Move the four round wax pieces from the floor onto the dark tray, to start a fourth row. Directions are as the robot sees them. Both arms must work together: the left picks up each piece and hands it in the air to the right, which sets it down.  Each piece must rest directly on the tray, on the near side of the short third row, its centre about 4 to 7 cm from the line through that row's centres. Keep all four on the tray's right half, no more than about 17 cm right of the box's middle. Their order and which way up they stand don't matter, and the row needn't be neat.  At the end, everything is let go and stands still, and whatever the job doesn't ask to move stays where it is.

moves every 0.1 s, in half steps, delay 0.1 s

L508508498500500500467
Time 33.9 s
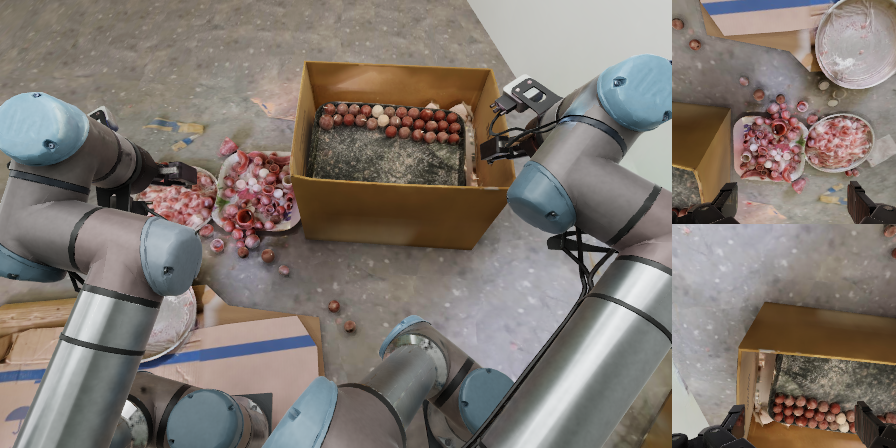C558 R580638369500587550400503495087 L423643358497589546400500495088

L514516497498502500467
L535540490496504502467
L553562485496508502490
L582594477492512503479
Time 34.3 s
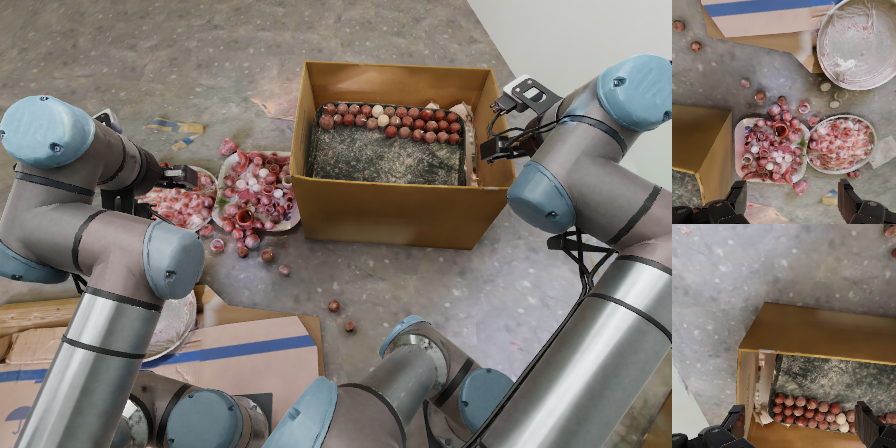C558 R580638369500587550400503495087 L427647357498590544400499496057

L604620470490516503495
L624642466486522505500
L637656460482526505500
L643664459480530507500
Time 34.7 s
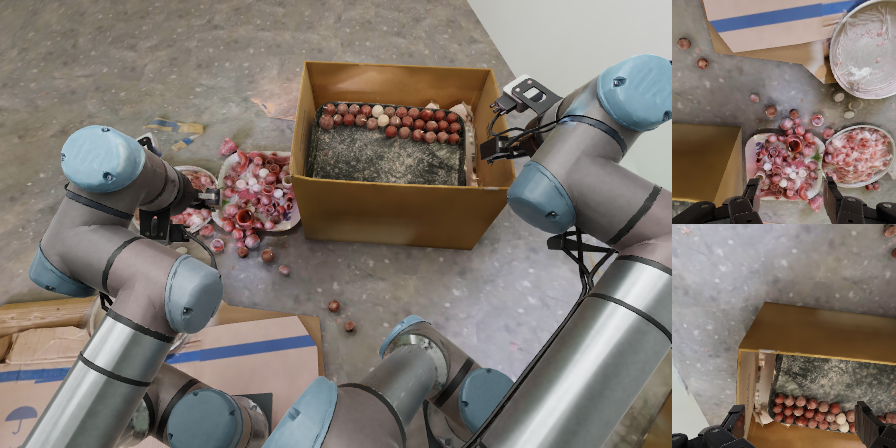C558 R580638369500587550400503495087 L441663353500592539400498505054

L645668457478532507500
L647670455476534507500
L647670455476536507500
L649672453473538508500
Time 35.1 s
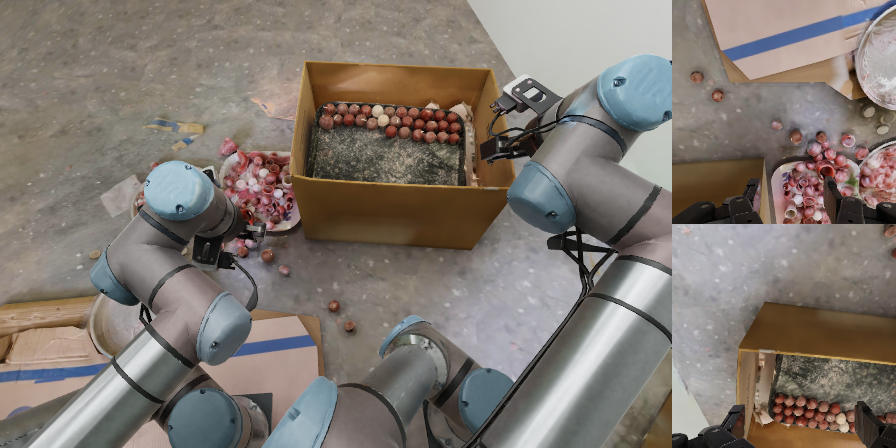C558 R580638369500587550400503495087 L456681349502595531402496517054

L649672453473538508500
L649672453473538508500
L649672453473538508500
L647674453473538508500
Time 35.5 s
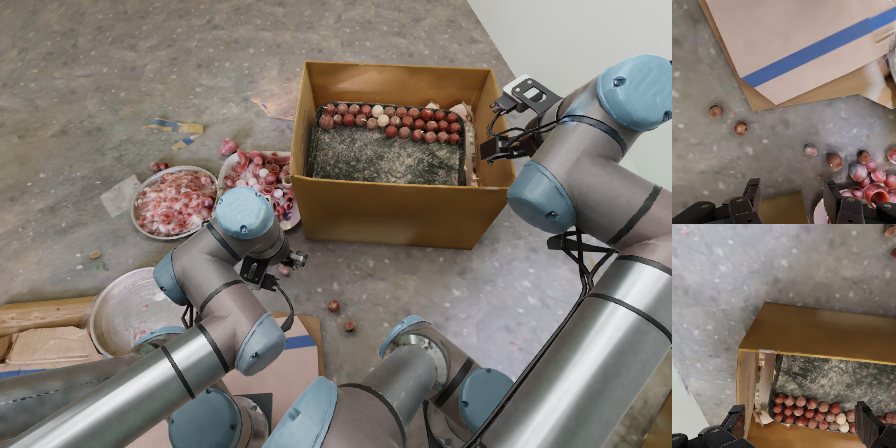C558 R580638369500587550400503495087 L474701344503598520406496533054

L645676453474536506500
L637680454476536507500
L633686456476534507500
L619692461480530507500
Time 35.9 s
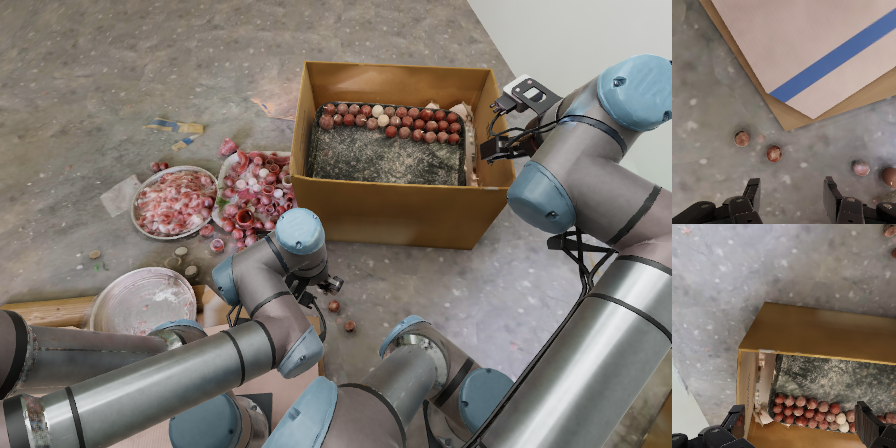C558 R580638369500587550400503495087 L491722338502600509412497547054

L608700465480528505500
L588696469486520503500
L570692476488516503500
L547672483494510502500
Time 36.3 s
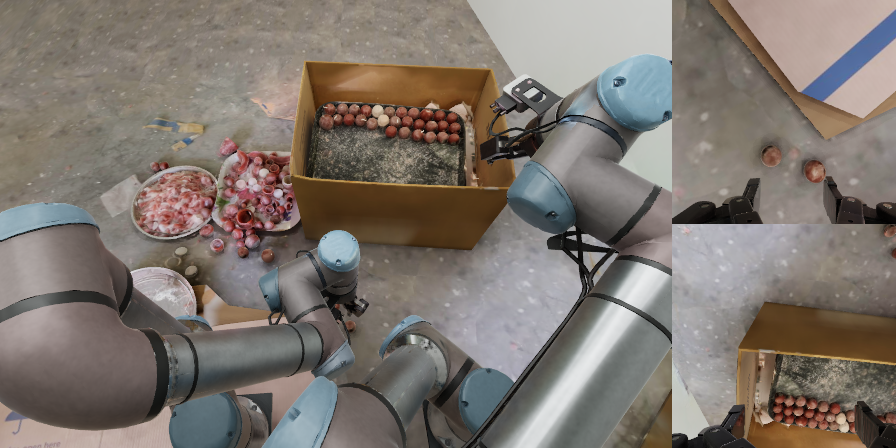C558 R580638369500587550400503495087 L505748334500600501418500557054

L529650488496506502500
L515616491
L506586494
L502556496
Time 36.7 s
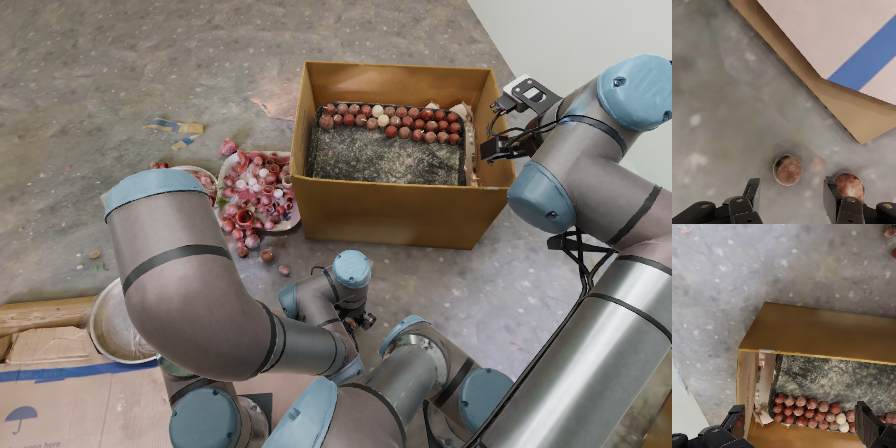C558 R580638369500587550400503495087 L508763333500600500419500558054

L502534498
L500518498
L500508500
L500504500
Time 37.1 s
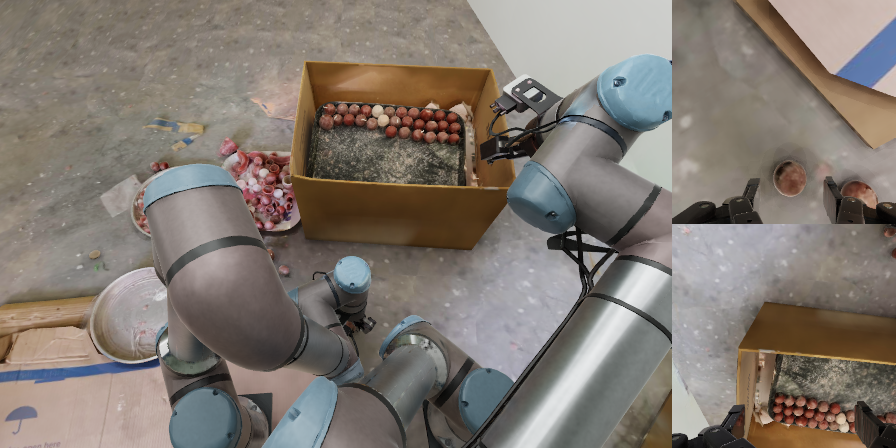C558 R580638369500587550400503495087 L508766333500600500419500558054

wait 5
L502512500
L502524500
L502542498
L502554498
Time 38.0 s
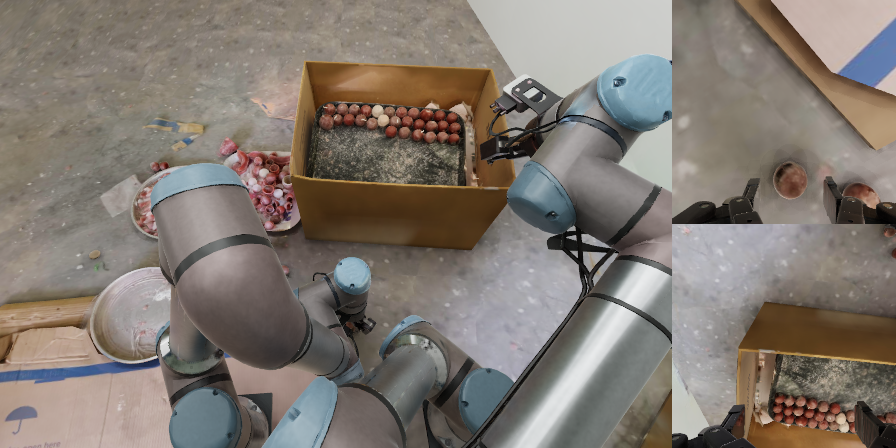C558 R580638369500587550400503495087 L508768333500600500419500558054

L500552498
L500548498
L500534498
L500522498
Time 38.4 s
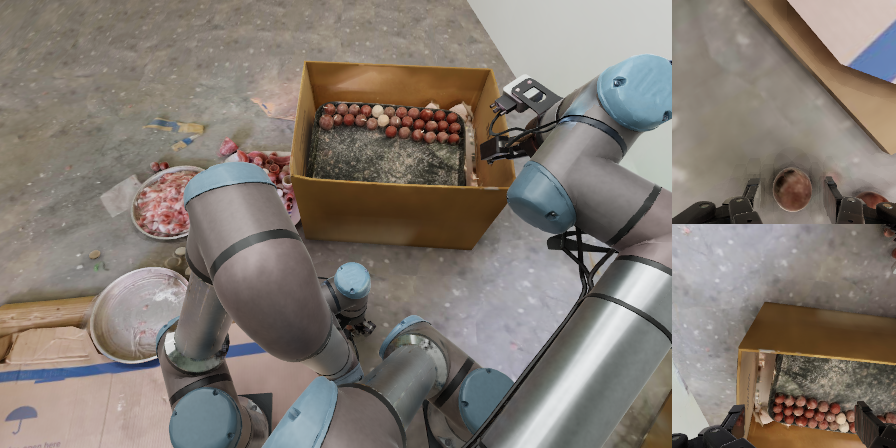C558 R580638369500587550400503495087 L508774333500600500419500558054

L500512498500500500460
L500504498500500500460
L500502500500500500460
hold
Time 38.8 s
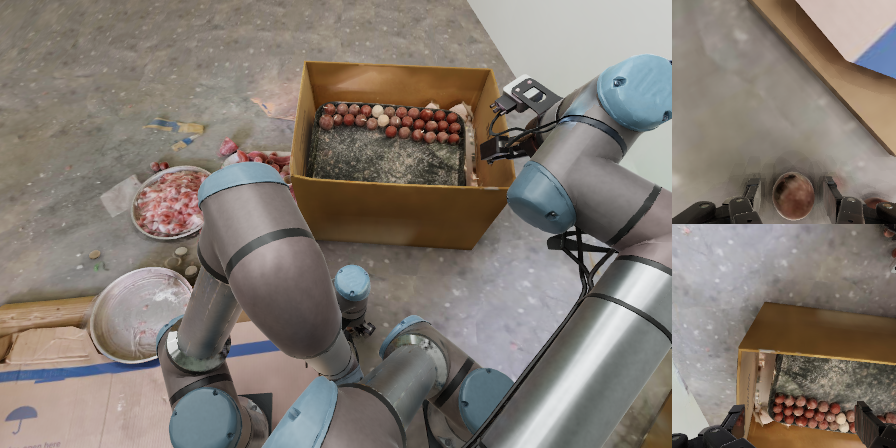C558 R580638369500587550400503495087 L508776333500600500419500558042

L500498500500500500460
L500498500500500500470
L500498500500500500470
L500498500500500500470
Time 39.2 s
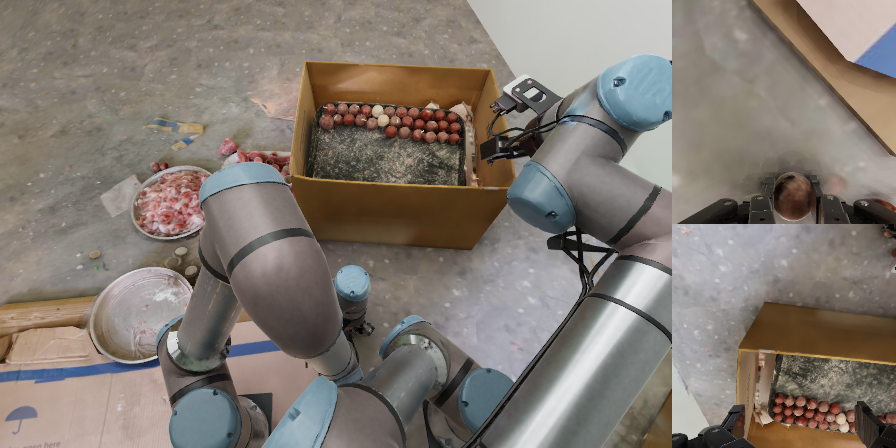C558 R580638369500587550400503495087 L508776333500600500419500558030

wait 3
R492504505498498502466 L500486500
R483510511496496506466 L500476500
R458524527487488515466 L500440500502500498490
R437536542480482525490 L500408502
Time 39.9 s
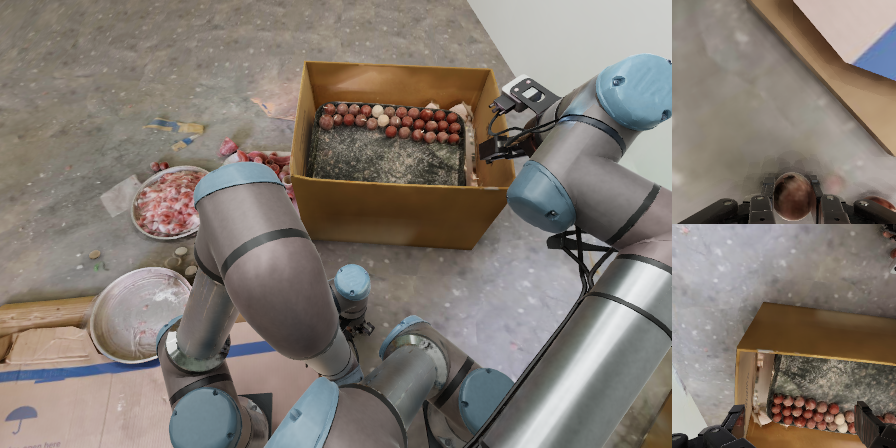C558 R578639370499587549400502494072 L508774333500600500419500558030

R410552559467470542482 L497362514517502485490
R389562571456460555500 L494326526530504476490
R377568577446452567500 L489302547547506461490
R373570578441448575500 L486288563559506450490
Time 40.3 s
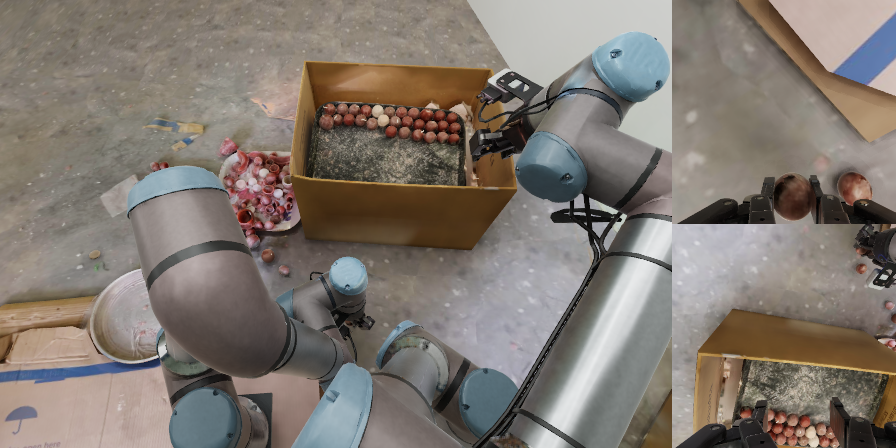C558 R568646377477591534403482482054 L508757335507599508419501559030

R373568576437444578500 L481284585572508438490
R377564575437444580500 L478282601580508431490
R379562573435442580500 L471286616587510425490
R383558571435442582500 L466288628591510421490
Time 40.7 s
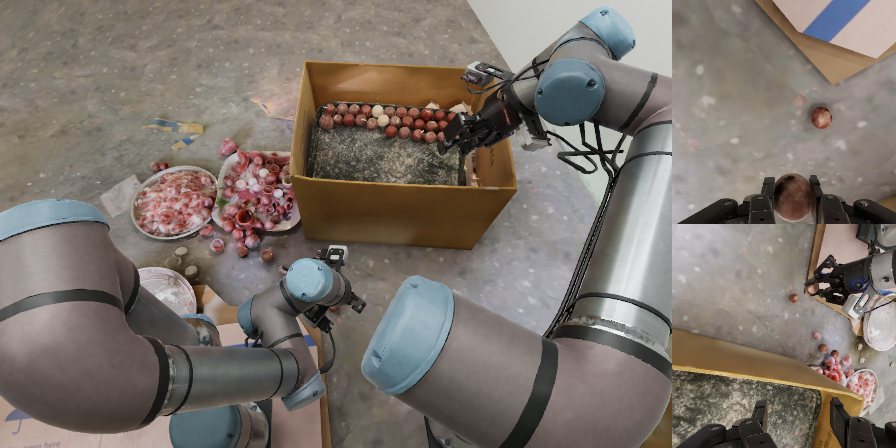C558 R553654386444583501421447470054 L507731345533588535422504563030

R382558569435442582500 L464290636593510422490
R382558567435442582500 L459290640595508422490
R374558560435444582500 L463290644593508424490
R366560556435444582500 L463284650593508424490
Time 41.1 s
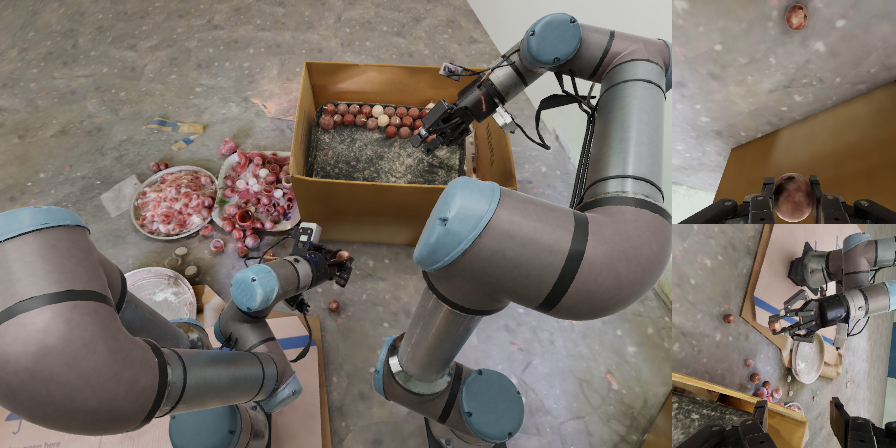C558 R539661394424555465452417473054 L504709360557558558426505567030

R356556535437446576500 L473284651589508429490
R349552517441450573500 L479292645582506435490
R362540491452458559500 L490324624565504450490
R376528470461466550500 L504354600548504465490
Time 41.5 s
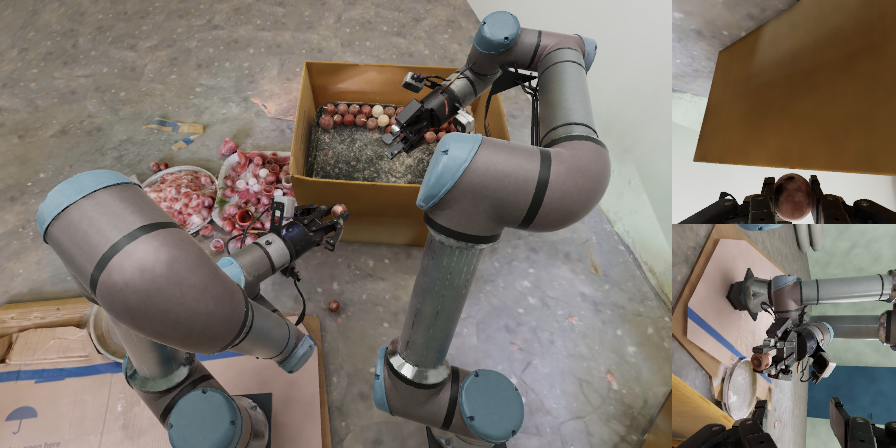C558 R522667398423518438485402489054 L502683378570516569429503571030

R406516464474478532500 L513394575531502478490
R430508464483486521500 L519424553519502487490
R458504473489492511500 L514454533510500495490
R475504482494496506500 L511476521
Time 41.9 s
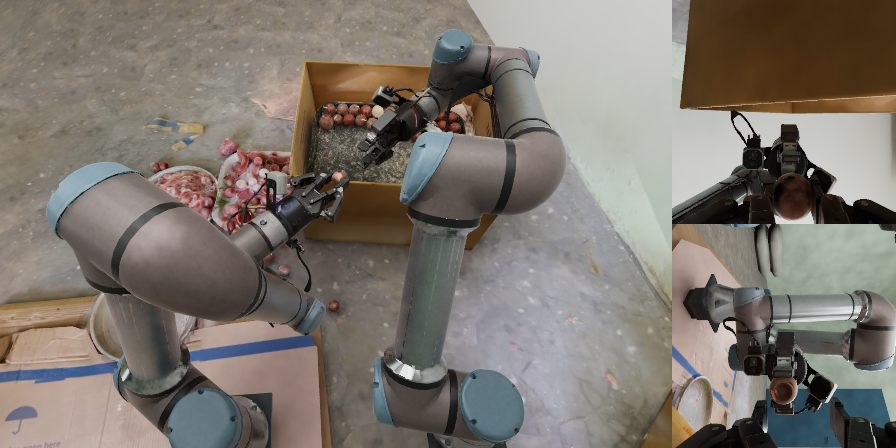C558 R511669394428501430499400499054 L504671387572501570430500572030

R487502491 L505486510
R492502496 L502494506
R496502498 L500496504
hold
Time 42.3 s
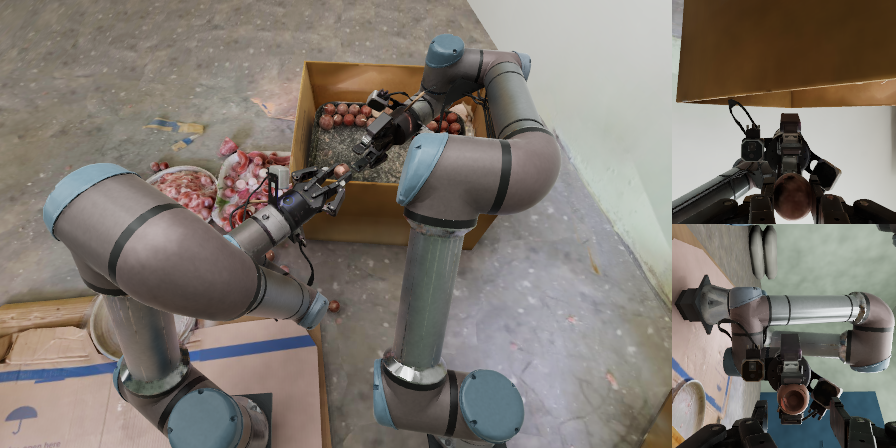C558 R509669393429500430500400500054 L504670388572500570430500572030

hold
R491500491
R483500483
R468500468
R457498457
R457496457
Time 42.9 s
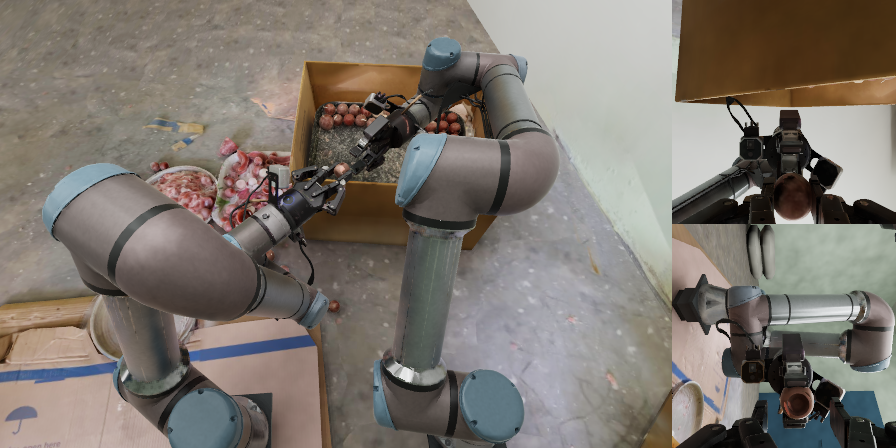C558 R507670390429499430500400501054 L504669388571500570430499571030

R462496462
R474496474
R485498483
R493498492502500500460
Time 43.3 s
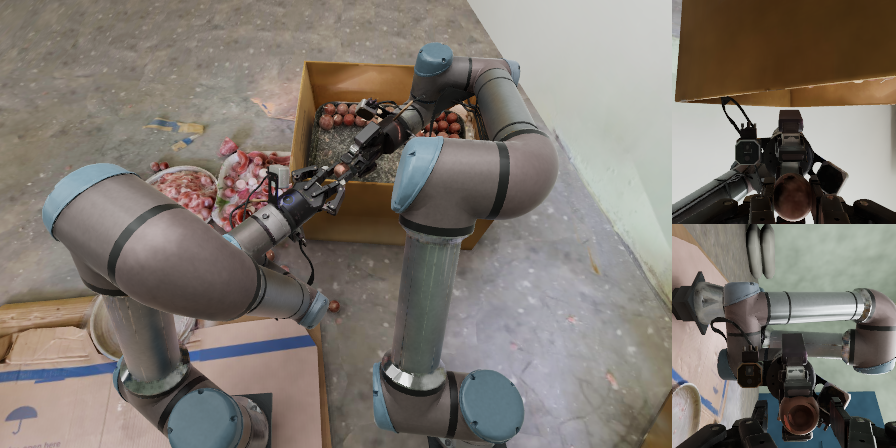C558 R502670386429499430500400501054 L504669388571500570430499571030

R498498496502500500460
R500498498502500500460
hold
R500498500502500500461
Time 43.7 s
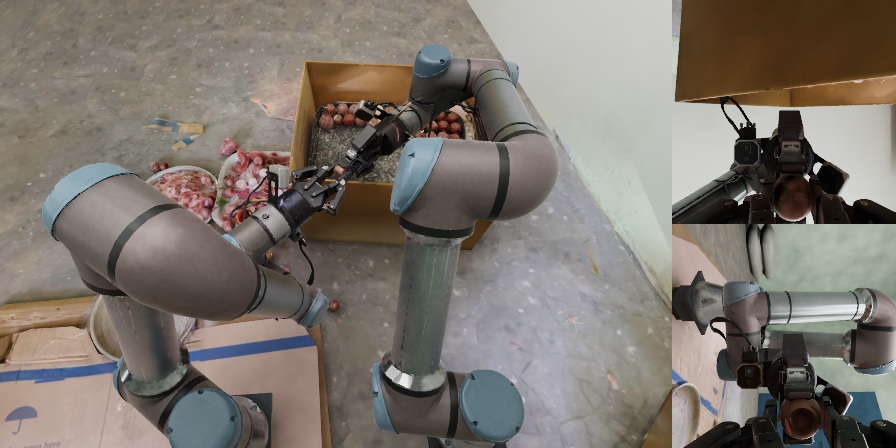C558 R502670386429499430500400501029 L504669388571500570430499571030

R500498500502500500471
R500498500502500500471 L500502500500500500524
R500498500500500500471 L500502500500500500524
L500502500500500500524
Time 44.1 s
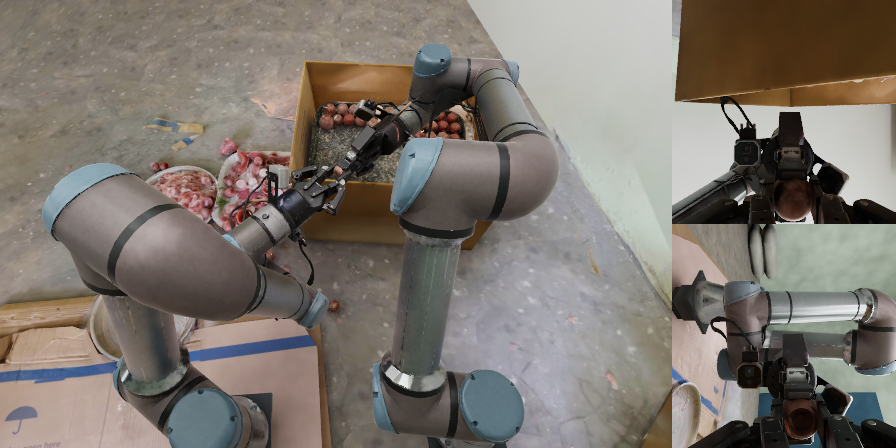C558 R502669386429500430500400500029 L504669388571500570430499571030

L500502500498500500524
R509500509 L493502492498500500520
R519500517 L485500483
R543502543506500494490 L462506460496500502500
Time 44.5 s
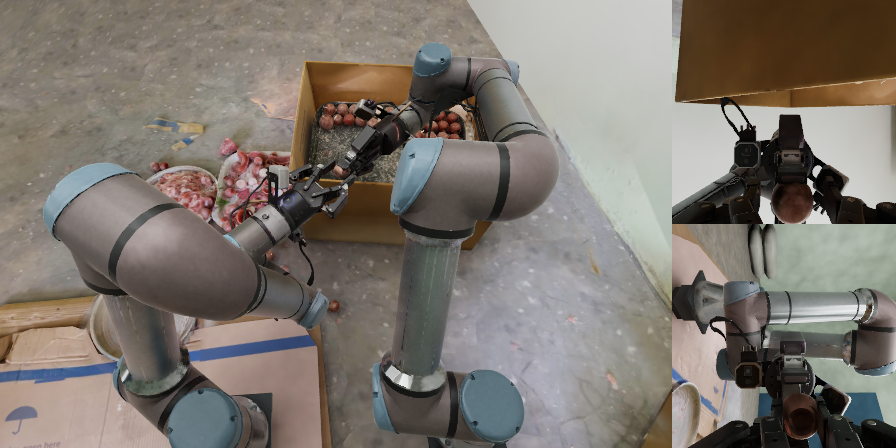C558 R503669386429500430500400500029 L503670387571501570430500571054

R568506566511500491490 L442512436494500506500
R602510594532500474490 L435552412477498519500
R633516616551498459490 L433592392462496532500
R653524626570498444490 L449638387445494549500
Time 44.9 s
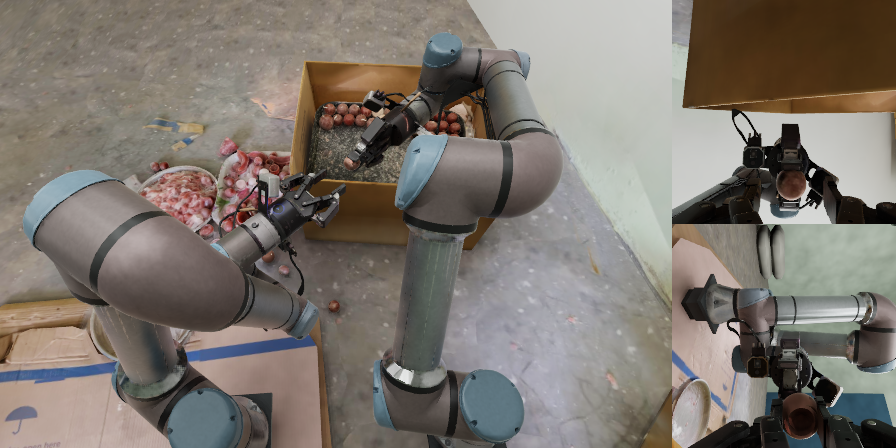C558 R511669394429510430494400492029 L497673380571508570430501571054

R662530628584498435490 L463672385430492562500
R665532622593498428490 L480692395421492571500
R665532618597498424490 L492702401415490577500
R666534610599498422490 L500704410413490579500
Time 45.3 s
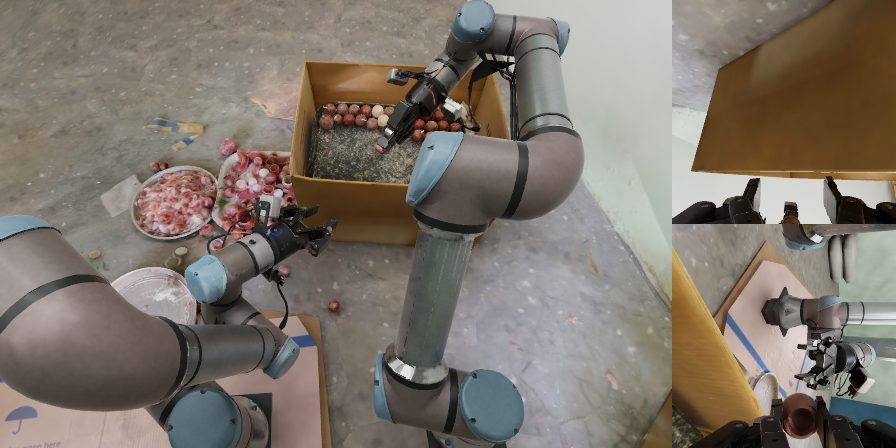C558 R530673409439551440470414459029 L494693367562545564427504568054

R666536606599498422490 L503706414409490581500
R668544603599498422490 L505710418407490582500
R668548601601498424490 L507712420405490584500
R670568601599498424490 L507718424409490583500
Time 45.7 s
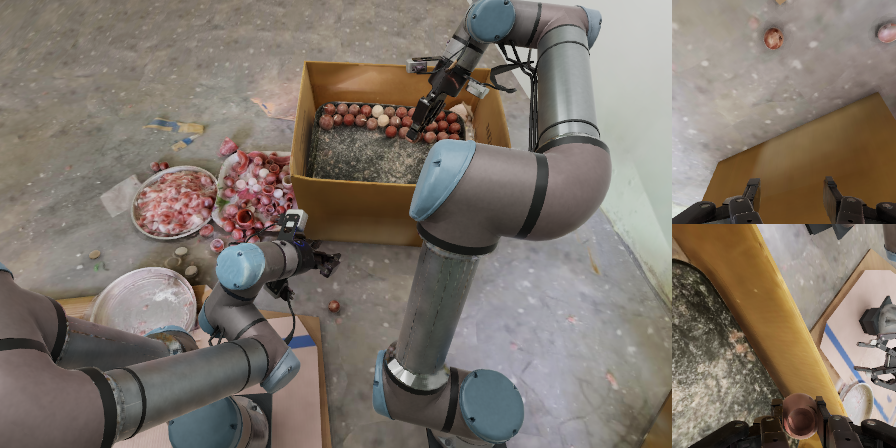C558 R550679421462587468448452429029 L495718358540582542423505564054

R672586603599498424490 L506720430413490579500
R650612595586500435490 L506712442426492566500
R629634586572500444490 L505706454439492554500
R592636568548500463490 L504680468460496538500
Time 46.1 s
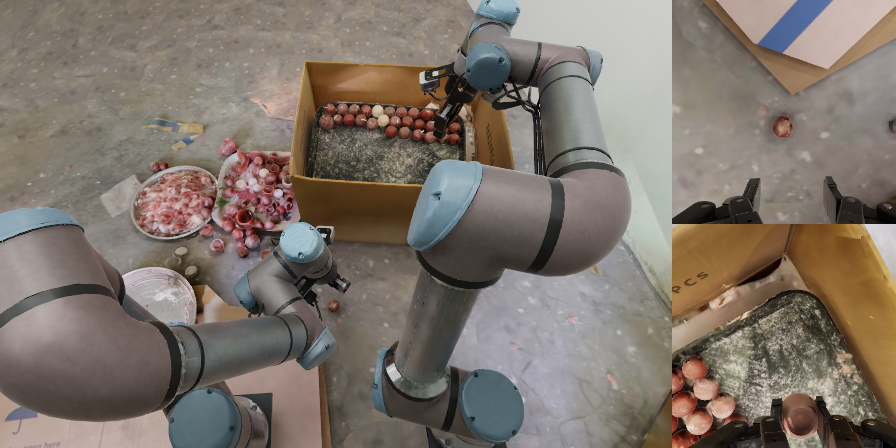C558 R569690433490599505442498419029 L496744350510599511420502560054

R561634550530500476490 L503658478475498522500
R536610532517500487490 L503622488487498511500
R519592521506500494490 L502590494494500506500
R509562513 L502556498
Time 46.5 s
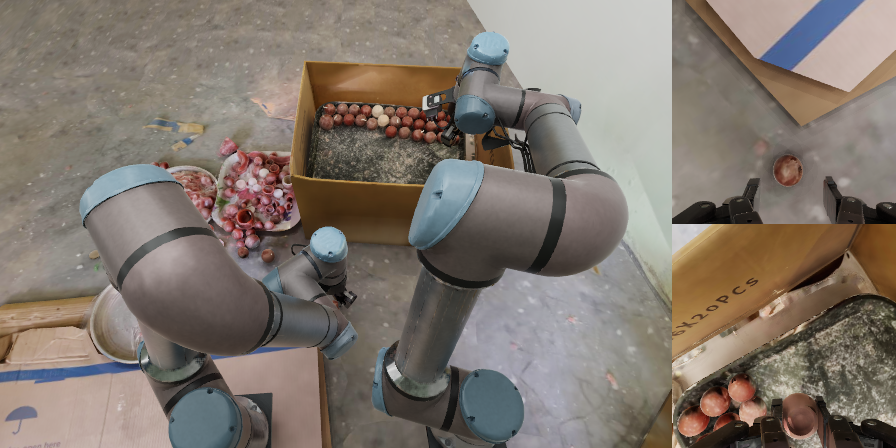C558 R576706439500598518442515420029 L496764348500600500419500558054

R506540506 L502532500
R504524502 L504516500
R502514500 L504508500
R502508500 L504502500
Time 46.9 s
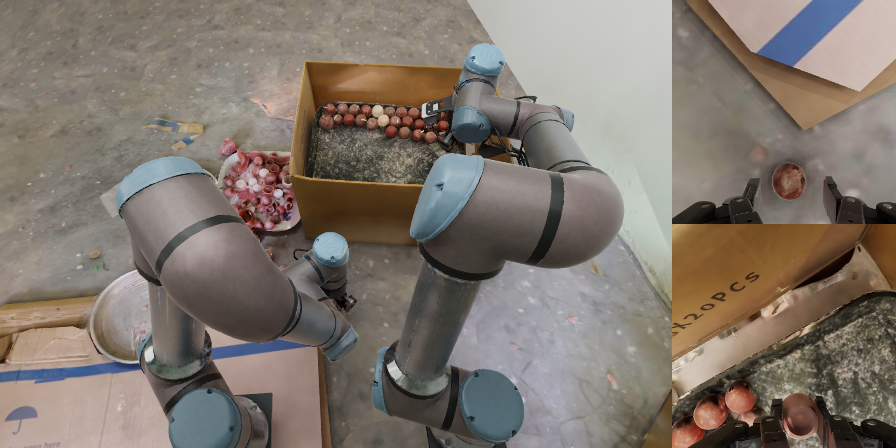C558 R577709440500598518443515420029 L496767347499600500419500558054

hold
hold
hold
hold
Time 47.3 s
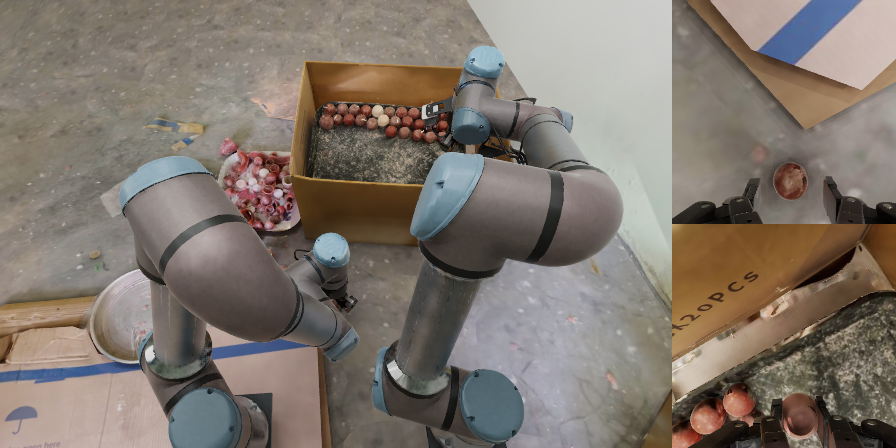C558 R577710440500598518442514419029 L497767348500600500419500559054

hold
hold
hold
hold
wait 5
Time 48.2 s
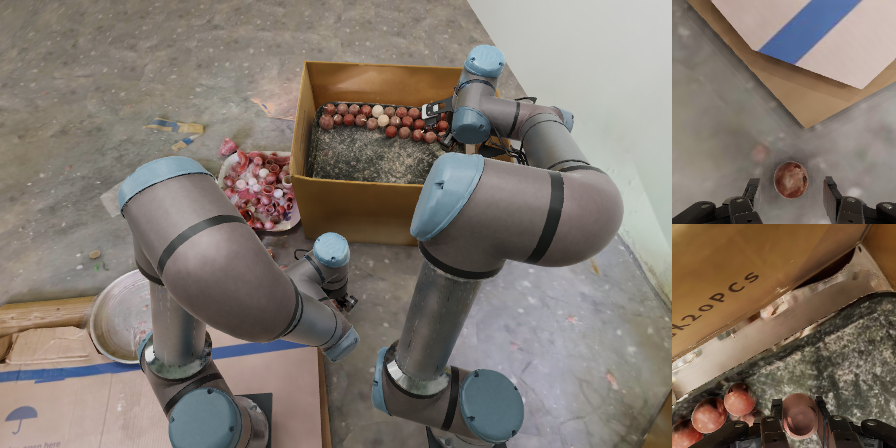C558 R577709440500598518442515420028 L497766348500600500419500559054

hold
R500508502 L500514500
R500516502 L500526500
R500532506 L500544500
R500550508 L500558500
R500554508 L500556500
R498552508 L500550500
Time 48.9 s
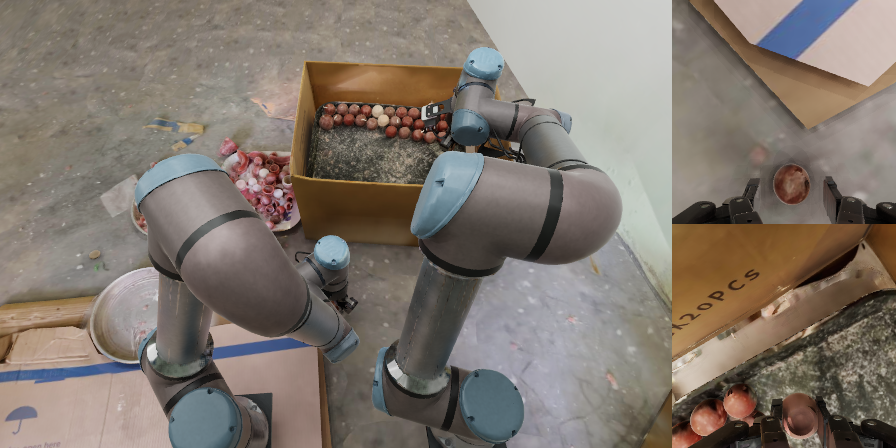C558 R577712441500598518442515420029 L497772348500600500419500559054

R498544506 L500536500
R498538504 L500522500
R500528502 L500512500500500500460
R500520500 L500506500500500500460
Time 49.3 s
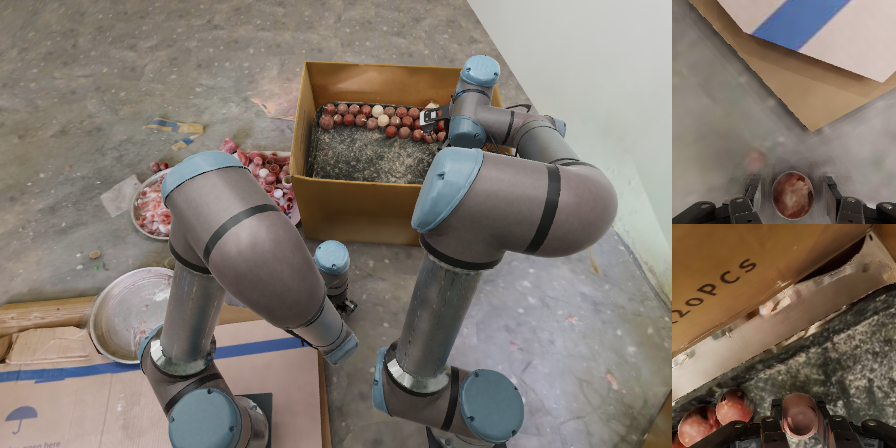C558 R577717442500598518442515420029 L497776348500600500419500559054

R500512500498500500516 L500502500500500500460
R500508500498500500516
R500506498500500500516 L500502500500500500460
R498504500500500500516 L500500500500500500470
